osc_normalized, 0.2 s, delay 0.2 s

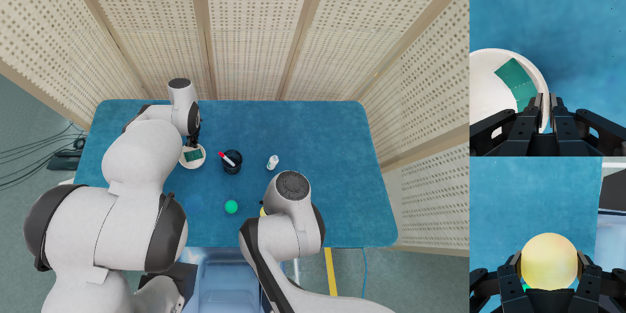R 336 -112 158, -7 -3 -100, -99 -13 8, 53. L 601 226 76, -18 -1 -98, 98 -6 -18, 7. Camera 249 7 894, 36 4 -93, 13 -99 1

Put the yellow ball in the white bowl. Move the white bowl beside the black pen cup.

[0.000, 0.000, 0.000, 0.001, 0.001, -0.007, 0.68, -0.030, 0.005, -0.038, 0.002, 0.000, -0.007, 1.00]
